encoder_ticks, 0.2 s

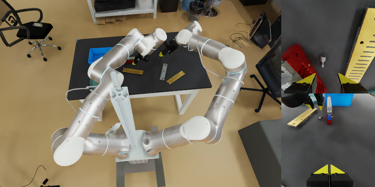R joints -6 -48 10 74 -9 30 -87, 749 -279 47, -4 70 -71, 100 5 0, 0. L joints -40 -98 46 36 21 3 69, 688 -35 60, 13 53 -84, -97 24 0, 31. Camera -173 -29 1036, 48 -3 -88, -9 -100 -2
1977,1499,2166,2895,1943,2387,1061,0,1588,928,2576,2459,2283,2084,2829,31

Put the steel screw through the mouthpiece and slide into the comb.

1977,1500,2166,2894,1943,2388,1063,0,1577,883,2601,2419,2310,2057,2846,31
